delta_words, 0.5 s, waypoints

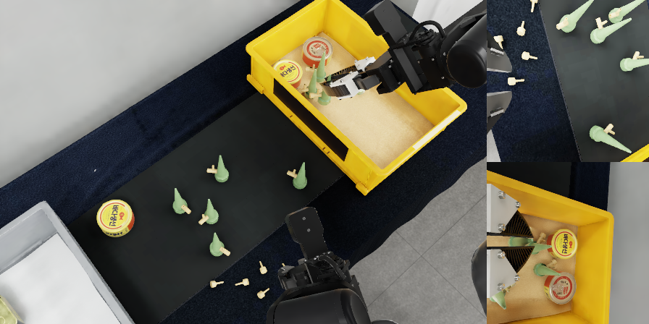R 190 1018 713, -47 79 39, 69 6 72, 13. L 99 1037 302, -20 89 42, 91 1 40, 25. Camera 1117, 0 89 45, 100 0 0

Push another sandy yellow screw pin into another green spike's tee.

R left 1 down 21 near 2 tipaway 0 close 13 L right 2 down 31 near 7 tipnear 2 ccw 6 tipright 1 close 1
